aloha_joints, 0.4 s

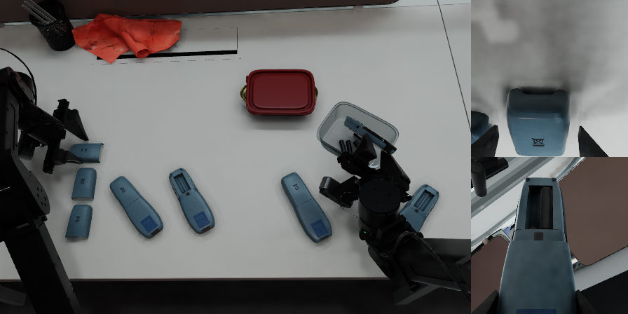R joints 28 103 32 57 36 -133, 412 -183 112, 97 -11 -21, 22 75 62, 51. L joints 25 142 128 -80 20 -65, 445 437 20, 0 -35 -94, 100 0 0, 55. Camera 13 8 882, 43 9 -90, 5 -100 -8
[0.434, 2.479, 2.239, -1.403, 0.347, -1.134, 0.63, 0.496, 1.791, 0.562, 0.997, 0.634, -2.323, 0.58]

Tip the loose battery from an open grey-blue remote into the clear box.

[0.434, 2.479, 2.239, -1.403, 0.347, -1.134, 0.63, 0.502, 1.744, 0.606, 0.822, 0.661, -2.180, 0.11]
